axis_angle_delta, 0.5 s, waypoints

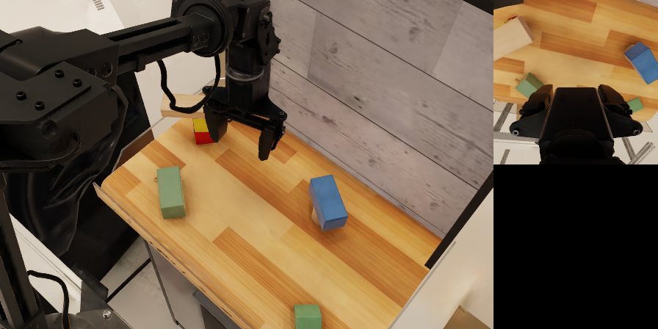R 303 40 112, -15 -10 -98, 21 -97 6, 52. Camera 33 -195 597, 42 36 -83, 65 -76 0

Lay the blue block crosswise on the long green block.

position: 0.8 -3.1 0.6; rotation: 0.16 -0.17 0.97 14.7
